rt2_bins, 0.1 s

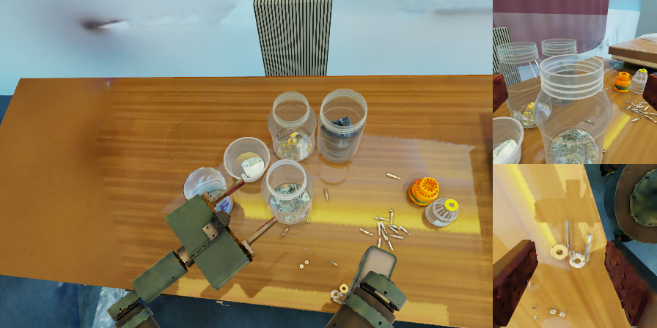R 364 -114 58, 0 0 -100, -95 32 0, 41. L 492 85 190, 74 -67 -7, -68 -74 -1, 86. Camera 325 -27 800, 36 21 -91, 16 -97 -16

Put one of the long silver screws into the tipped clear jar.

0 129 128 124 129 128 128 216 134 124 125 128 128 128 0
